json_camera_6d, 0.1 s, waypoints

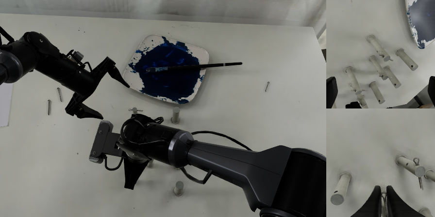R -64 118 671, -10 31 94, 22 -92 33, 5. L -132 -24 689, 60 41 69, 65 -75 -11, 100. Camera 716, 2 -49 -87
{"right": {"position": [-0.064, 0.118, 0.671], "rotation": [-0.971, -0.238, -0.022, 0.218, -0.919, 0.328], "gripper": 0.005}, "left": {"position": [-0.132, -0.024, 0.689], "rotation": [-0.473, -0.517, 0.713, 0.649, -0.752, -0.114], "gripper": 0.100}}

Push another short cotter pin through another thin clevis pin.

{"right": {"position": [-0.058, 0.118, 0.672], "rotation": [-0.973, -0.231, -0.019, 0.213, -0.921, 0.325], "gripper": 0.002}, "left": {"position": [-0.133, -0.024, 0.689], "rotation": [-0.475, -0.516, 0.713, 0.649, -0.752, -0.113], "gripper": 0.100}}
